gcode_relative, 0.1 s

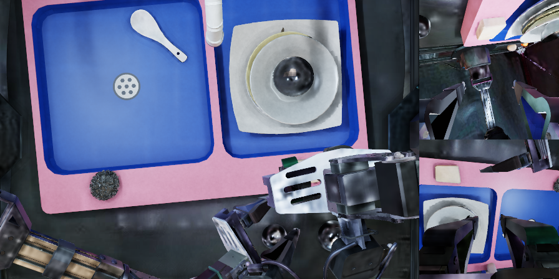R -50 -122 291, -4 20 -98, -17 96 21, 26. L -134 -130 165, 51 -77 -38, 86 44 24, 63. Camera -2 0 859, -1 -1 -100, 0 -100 1

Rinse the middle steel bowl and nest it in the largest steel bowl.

T1 G91 G1 X0.0 Y0.0 Z0.0 A0.0 B0.0 C0.0 S27.5
T2 G91 G1 X-3.4 Y-4.9 Z-3.3 A0.8 B1.0 C-1.2 S62.8
